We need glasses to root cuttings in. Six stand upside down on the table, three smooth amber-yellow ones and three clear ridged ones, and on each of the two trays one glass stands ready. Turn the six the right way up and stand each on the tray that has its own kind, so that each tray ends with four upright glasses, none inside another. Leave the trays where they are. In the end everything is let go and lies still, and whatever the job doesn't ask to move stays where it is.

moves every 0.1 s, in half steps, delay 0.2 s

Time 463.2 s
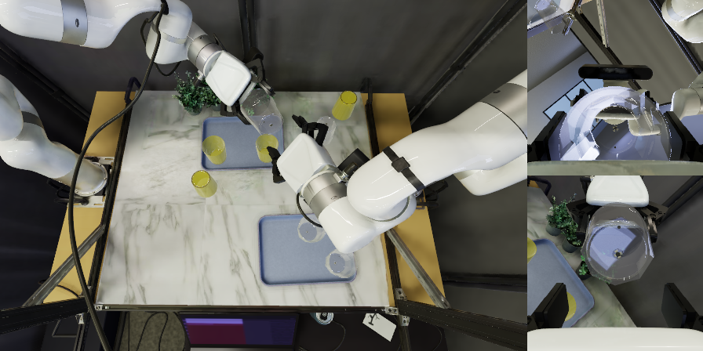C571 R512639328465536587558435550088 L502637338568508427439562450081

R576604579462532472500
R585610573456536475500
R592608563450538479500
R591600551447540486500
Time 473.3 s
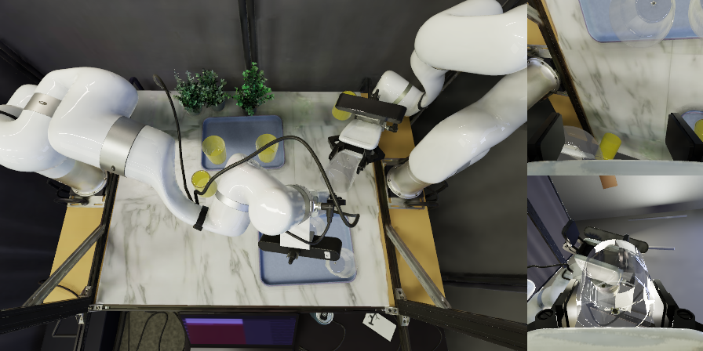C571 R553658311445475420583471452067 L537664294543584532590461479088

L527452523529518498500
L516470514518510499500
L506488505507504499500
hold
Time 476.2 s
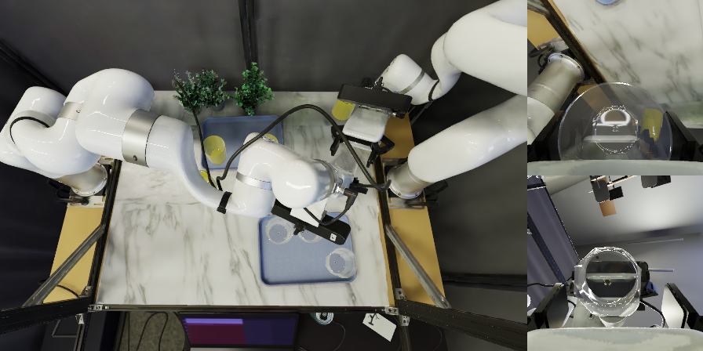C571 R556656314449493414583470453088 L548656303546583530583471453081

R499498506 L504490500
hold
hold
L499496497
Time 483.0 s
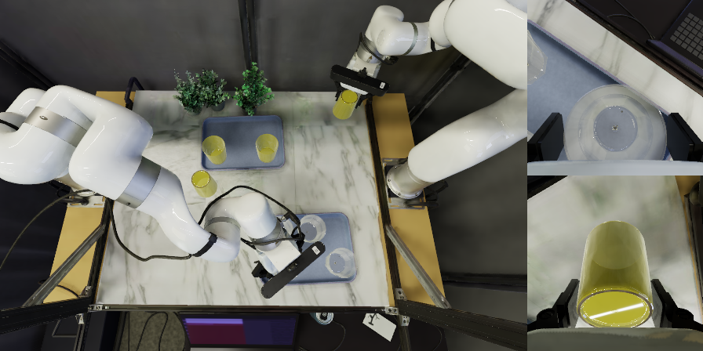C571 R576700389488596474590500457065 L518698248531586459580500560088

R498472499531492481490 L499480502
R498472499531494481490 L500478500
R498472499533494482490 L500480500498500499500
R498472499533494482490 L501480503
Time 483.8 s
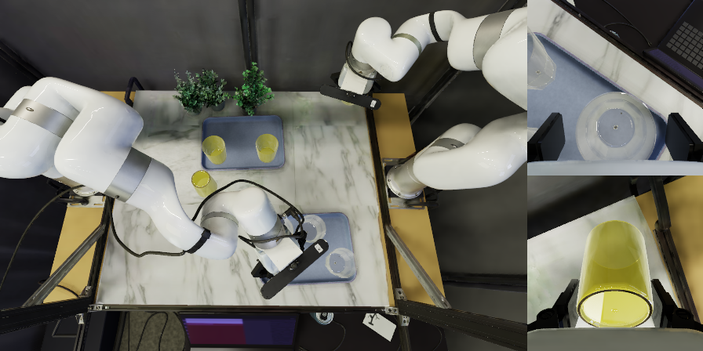C571 R577689390517597517591491461065 L518690248532585458580500561088

R498472499531494481490 L501478503
R496472498529494480490 L501478503
R496472500529492480490 L502480501498500499500
R496472500531492481490 L500480500
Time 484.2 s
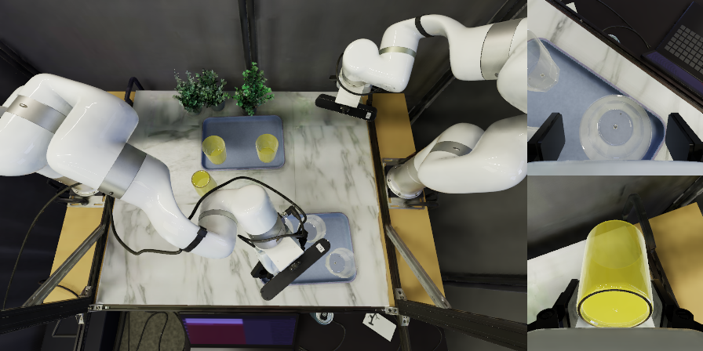C571 R577683391530587539591486461065 L518686248532585458580500560088

R496484498516496490490 L500488500
R495498497 L501494503
hold
hold
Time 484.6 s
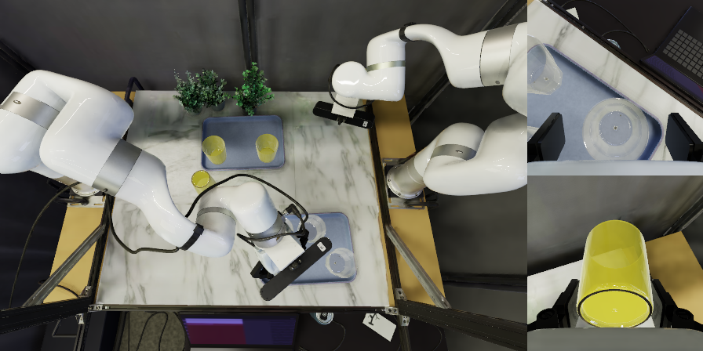C571 R577678391537576553591483462065 L518683248532584457580500560088

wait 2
R501502498502498496490
R497504497508490488490
R489504495514480475490
R478502494523472464490
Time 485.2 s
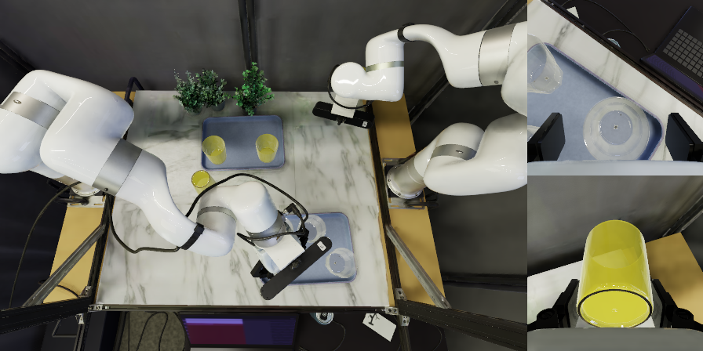C571 R577678391538574555591482463065 L518683248532585457580500560088

R459492494534462461490
R434482491543452460490
R404470484552442464490
R371462464557434471490
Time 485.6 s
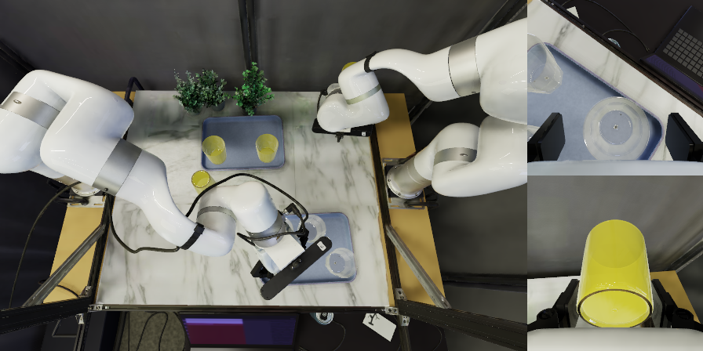C571 R570676390538550578591465478065 L518683248532585457580500560088

R346458433561426482490
R331458398558420494490
R337464363552418502490
R351472336545420508490
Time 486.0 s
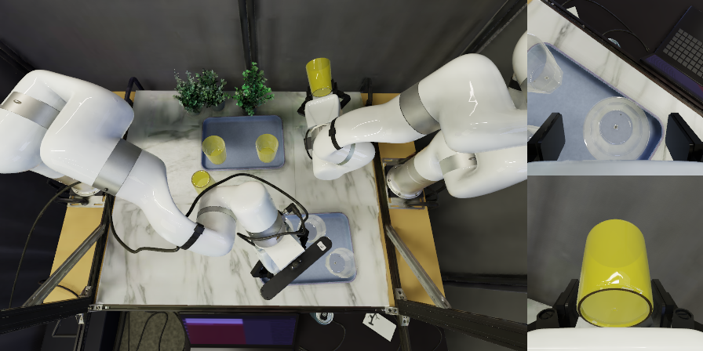C571 R541666380497505600589455505065 L518683248532585457580500560088

R380484325535426510490
R413492336525434512490
R444498368518450508490
R473502419509472504490
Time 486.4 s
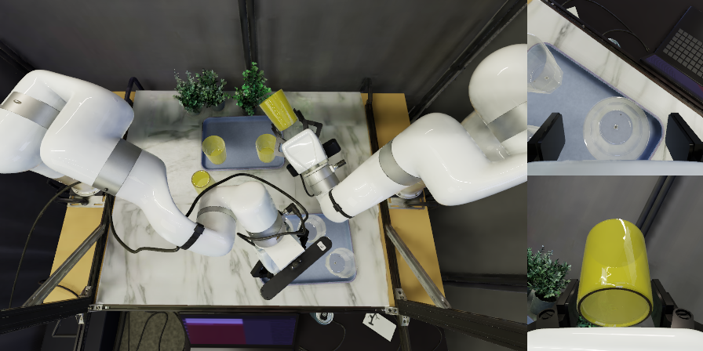C571 R513660347445474579580454540065 L518683248532585457580500560088

R489502466504488502490
R497500492
hold
hold
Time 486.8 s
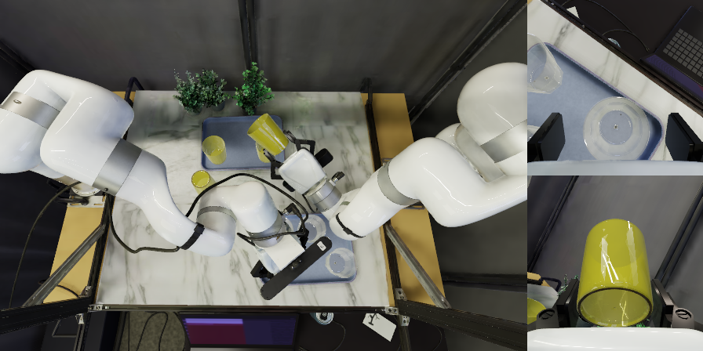C571 R507660333433468566573454551065 L518683248532585457580500560088

hold
L502492514501500498500
L504470557508500493500
L505440613517500486500
L498414660524500480500
L482402692532500479500
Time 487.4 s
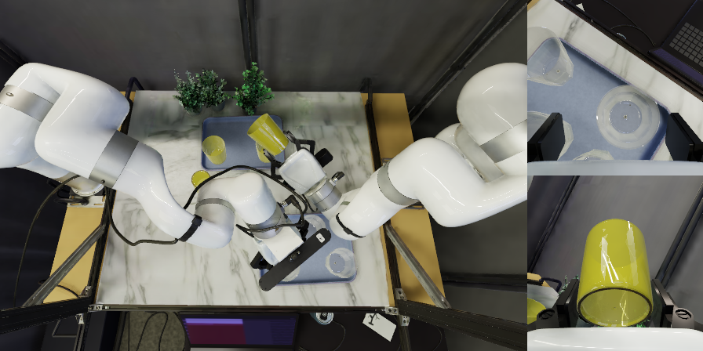C571 R507660333432467566572454551065 L519679257535585461580494560088

L460400706536498479500
L438404705538498480500
L422416693538500485500
L415428670536500488500
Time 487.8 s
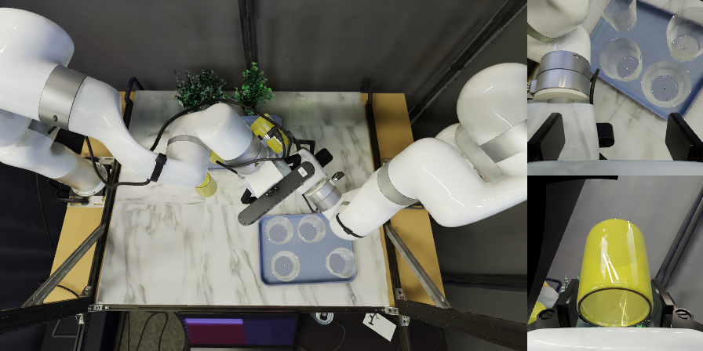C571 R507660333432467566572454551065 L514660298548586483577468555088

L416444638531498490500
L430462600525498494500
L454482556515498496500
L483494518
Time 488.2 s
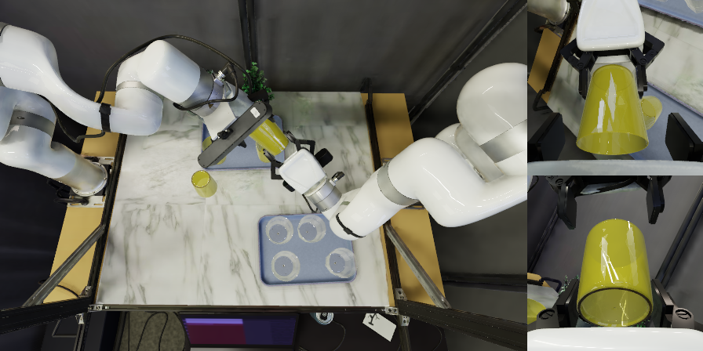C571 R507660333432467566572454551065 L498646332555583505574448544088

L495500502
hold
hold
hold
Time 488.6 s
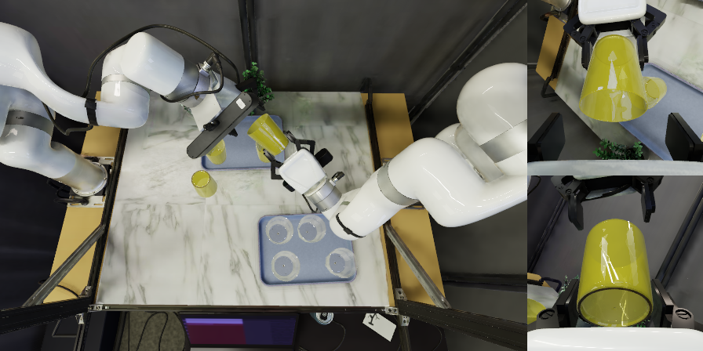C571 R507660333432467566572454551065 L494645337556582509573446542088

hold
L509510500
L515520500
L516526503
L516524503499502502500
L513518501
L513518501
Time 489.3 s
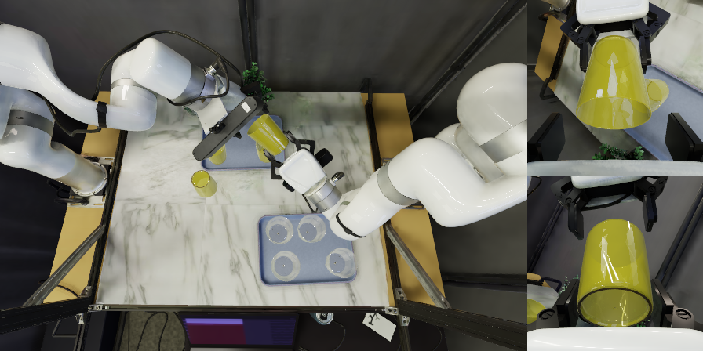C571 R507660333432467566572454551065 L497648337556582509573446542088

L514520502
L516526503
L516524503
L511518501
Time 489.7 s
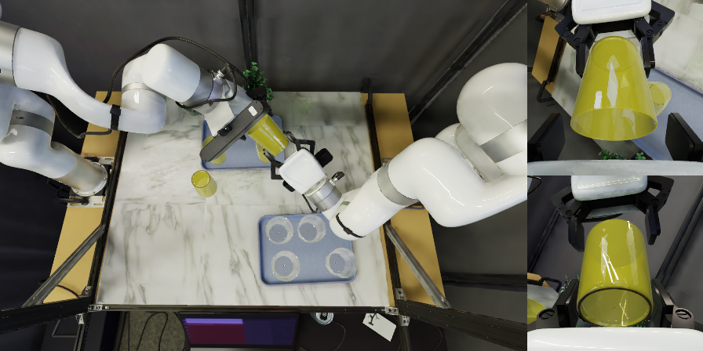C571 R507660333432467566572454551065 L499652337556582508573446541088

L511514501500500500491
L513516501500500500491
L508512502500500500460
L502504501500500500465
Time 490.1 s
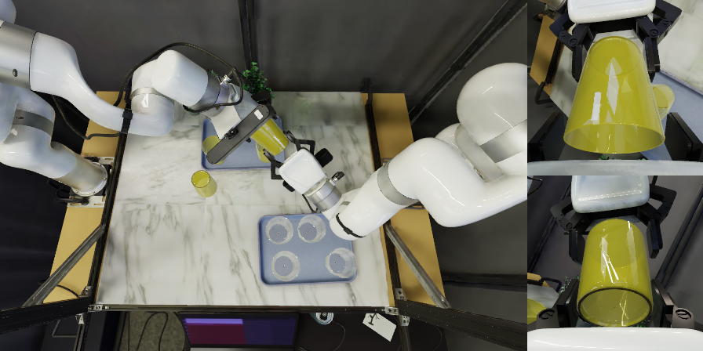C571 R507660333432467566572454551065 L502656338556582508573446541084

L500500500500500500473
L500500500500500500473
L500500500500500500473
R501496498500500500524 L500496500
R503494497500500500524 L500492500
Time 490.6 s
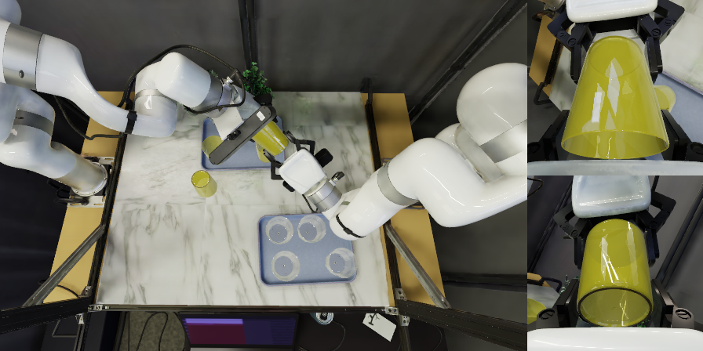C571 R507660333432467566572454551065 L503657338556582509573446541074

R507490494495502497520 L497482501512490508490
R512486492492506494506 L498472504525482514490
R511480490493504497500 L504462502521488507490
R511480490 L504464500510494502490
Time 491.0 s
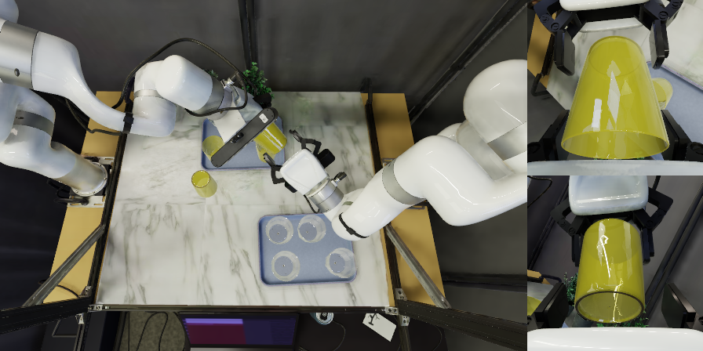C571 R508659332433470568572453551088 L501655338551584517573447542074

R512482492496502498500 L502466501507494503490
R512484492 L502466501509494504490
R511482490496500500500 L502466501509496504490
R513484491496502498500 L500468500507496503490
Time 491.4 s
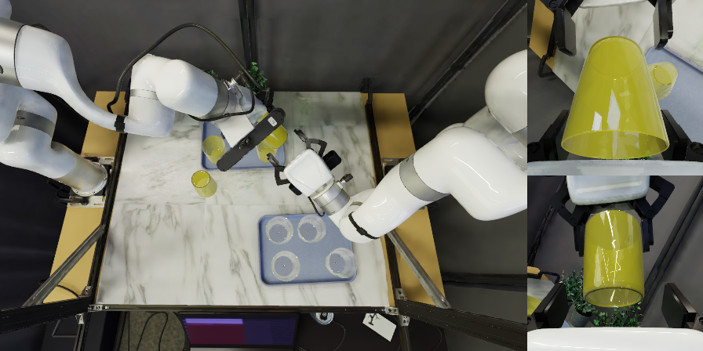C571 R511655330434473570573454551088 L501649339546584528573446542074

R510484492 L501470498507494503490
R504490495 L503482499
L505492498
hold
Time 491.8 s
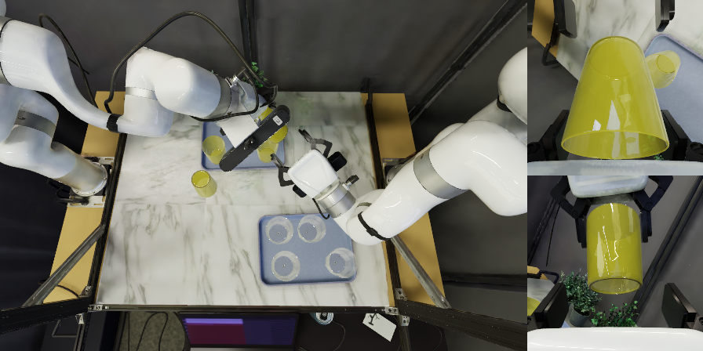C571 R513652329434475571573454551088 L501643339542584534573447542074

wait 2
L488526516506504507490
L458592558522514528490
L413668603537524553490
L369710620541532572490
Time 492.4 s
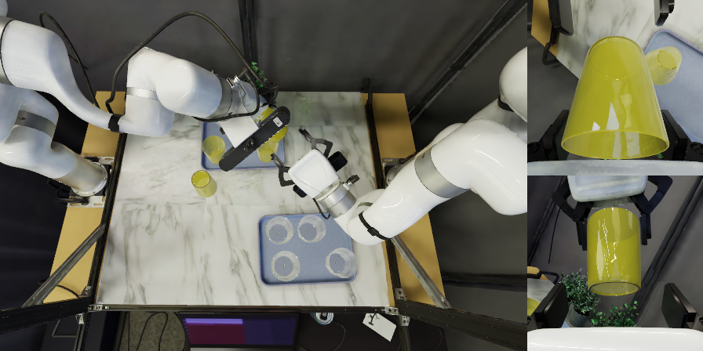C571 R513652329434475571573454551088 L499646343539584537577448536074

L347702612536536579490
L354662587526532567490
L398602550513520543490
L457540517505508518490
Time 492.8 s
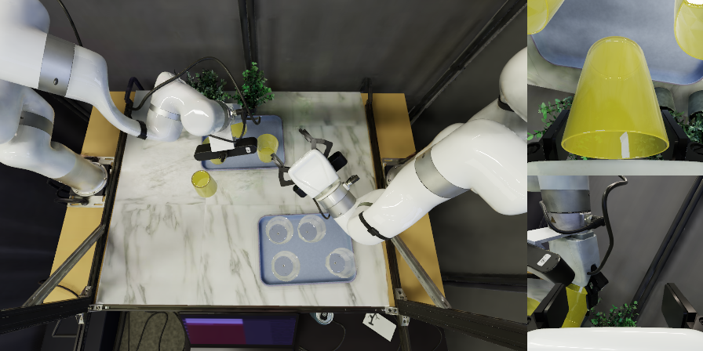C571 R513652329434475571573454551088 L474684366509583556599487503074

L492506503
hold
hold
hold
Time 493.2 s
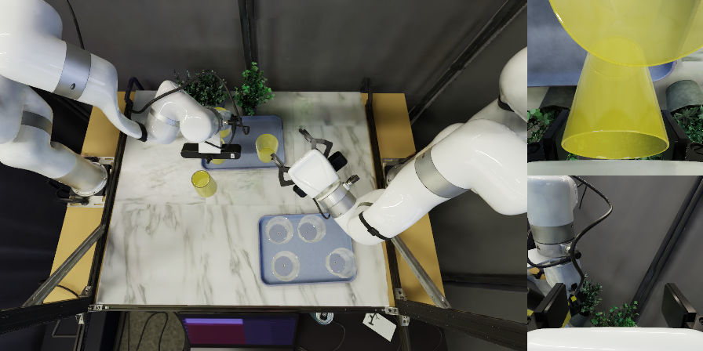C571 R513652329434475571573454551088 L465693370502581559600500497074

L500512500
L500524500497500501490
L498532499
L500520500
L500512500
L502510501
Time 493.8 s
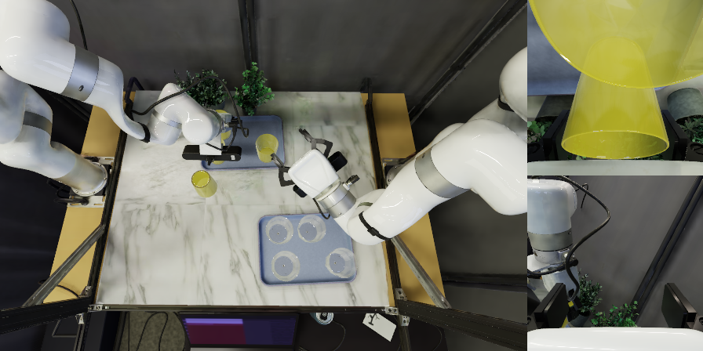C571 R513652329434475571573454551088 L464697370501582558600500497074

L500508500500500500516
L500504500500500500516
L500500500500500500514
L500500500500500500505
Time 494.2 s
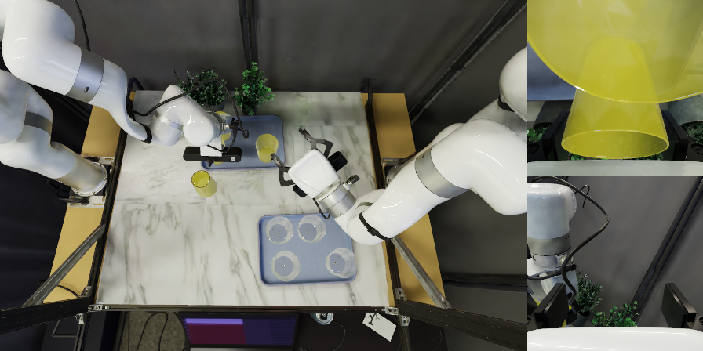C571 R513652329434475571573454551088 L464699370501582558600500497079

hold
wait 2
L500488500
L500478500
L502472501496500498500
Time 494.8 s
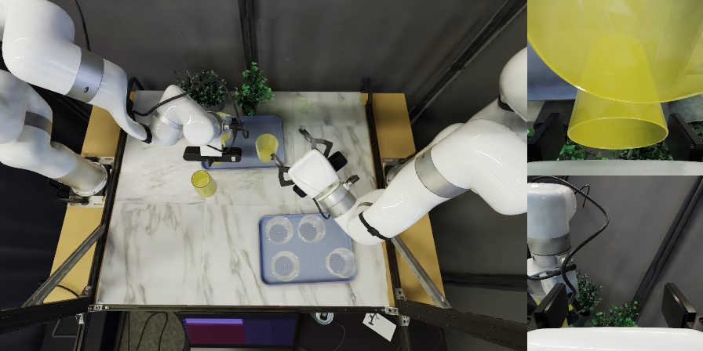C571 R513652329434475571573454551088 L464699370501582558600500497088

L500472500494500499500
L499470502494500499500
L500470500494500499500
L500472500
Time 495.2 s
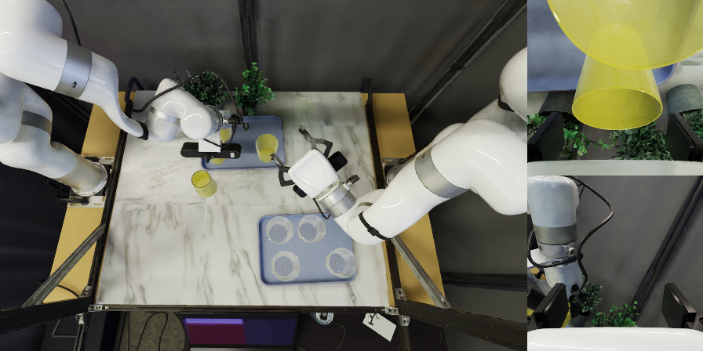C571 R513652329434475571573454551088 L465693370502583555600500496088

L502472501496498500500
L502482501
L504492502
hold
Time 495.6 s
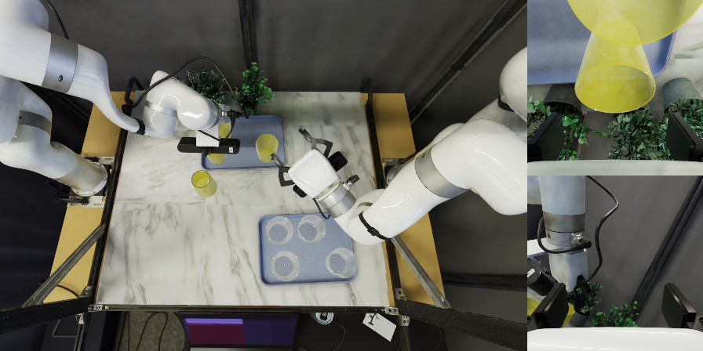C571 R513652329434475571573454551088 L464688370501585552600501497088

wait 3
L498498466496504500500
L494492385487514500500
L477486302476526500500
L451486268470534504500
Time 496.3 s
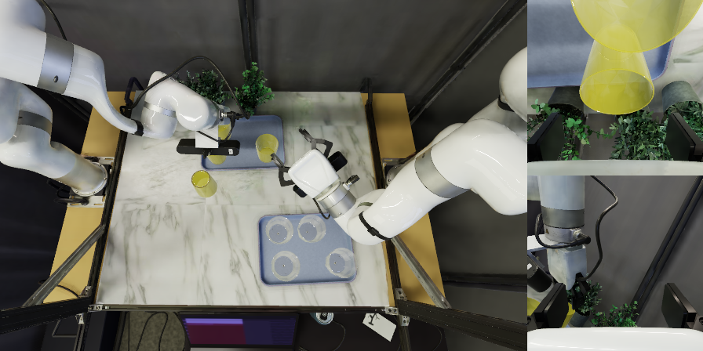C571 R513652329434475571573454551088 L464687363502587549600501495088

L432488294473532505500
L445492367482520505500
L473496448493508501500
L495500491
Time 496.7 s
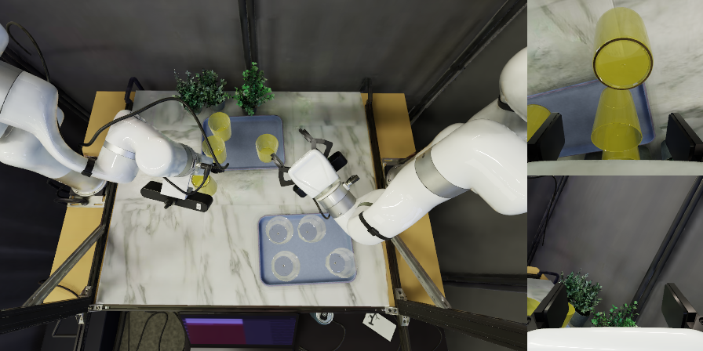C571 R513652329434475571573454551088 L455685321508595530597500474088

hold
hold
hold
L500512500
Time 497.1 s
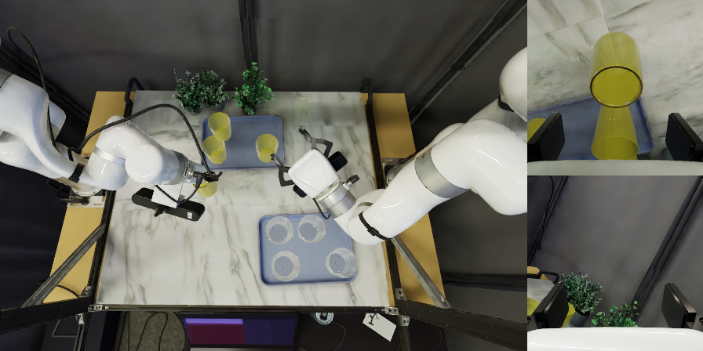C571 R513652329434475571573454551088 L453685317508596528596500472088

L500524500
L497530503
L497530501
L497526501
L497526501
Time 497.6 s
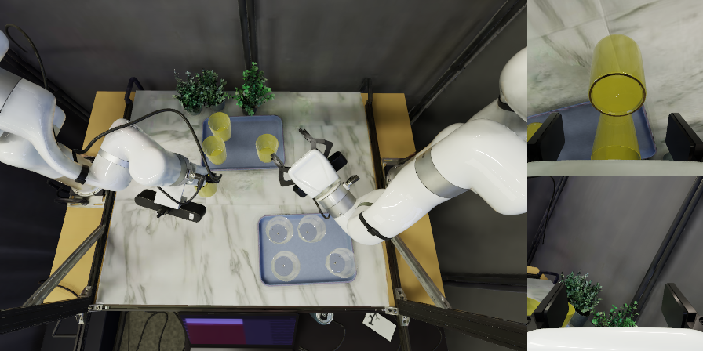C571 R513652329434475571573454551088 L453689317509596528596499472089

L497528501
L497530501
L497530501
L497524501
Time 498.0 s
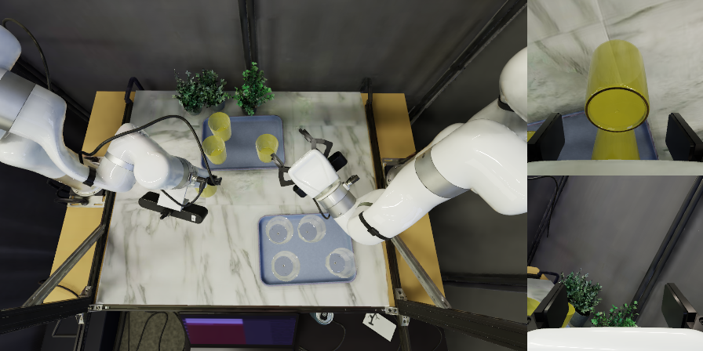C571 R513652329434475571573454551088 L453695317509596528596499472089

L497524501
L500526500
L497524501499502502494
L497518501499502502494
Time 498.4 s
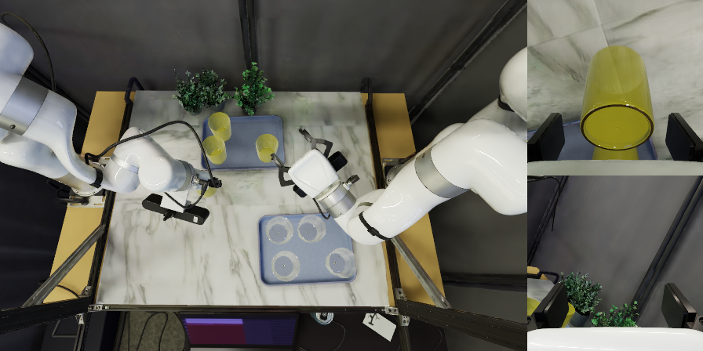C571 R513652329434475571573454551088 L453700317509596528596499472089

L499506502500500500460
L500500500500500500462
L500496500500500500472
L500494500500500500482
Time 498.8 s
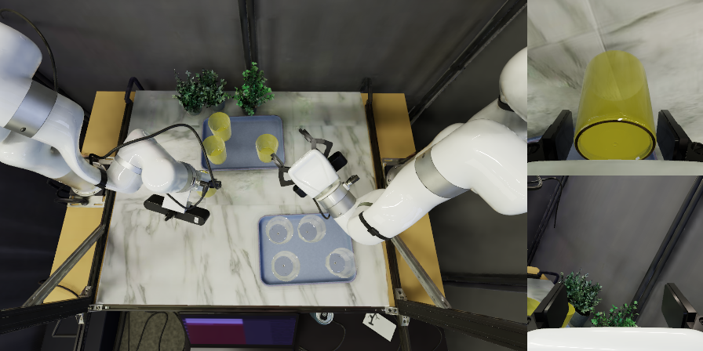C571 R513652329434475571573454551088 L453703317509596528596500471070

L501484498496498500482
L501476498491498500482
L503470499478498501490
L501470498466498502490
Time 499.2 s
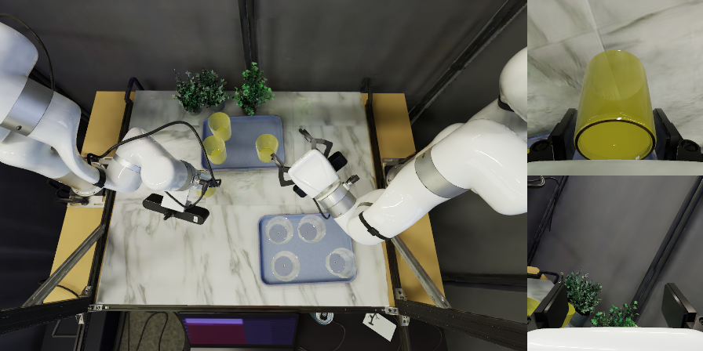C571 R513652329434475571573454551088 L452701317508596526596500472065

L503470499463496498490
L503472499463496498490
L501472498462496500490
L503470499464496501490
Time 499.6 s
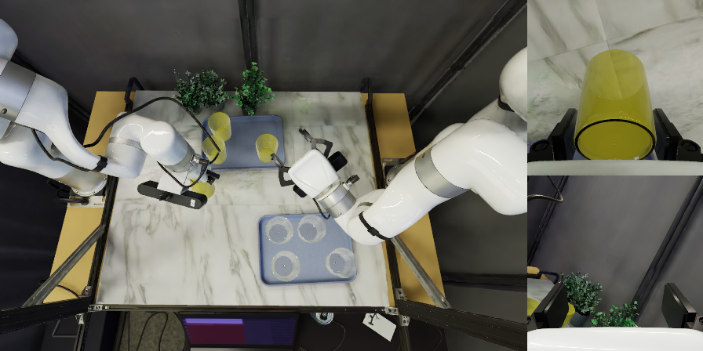C571 R513652329434475571573454551088 L452695316506600501596494473065

L504468500464498501490
L504468500462498500490
L504468500462496500490
L504470500464496501490
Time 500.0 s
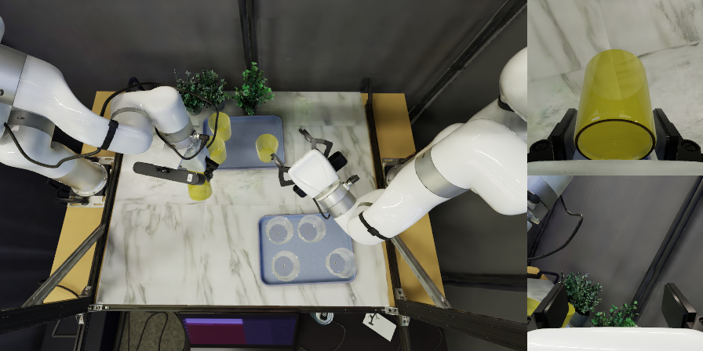C571 R513652329434475571573454551088 L452689315505596473597488477065

L504472500464496501490
L504472500464496501490
L504472502464496501490
L504470502462498500490
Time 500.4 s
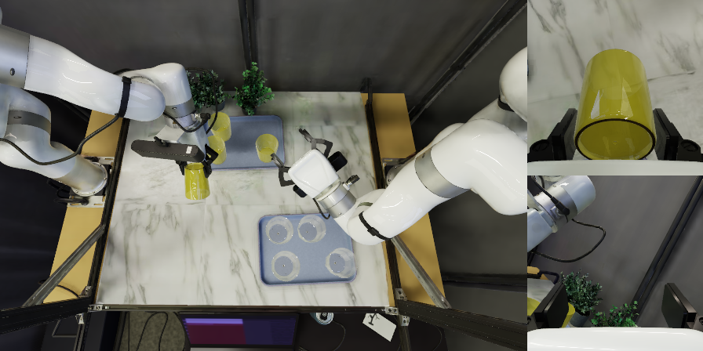C571 R513652329434475571573454551088 L452683315505585448597484483065

L504484502479498502490
L505498504
hold
hold
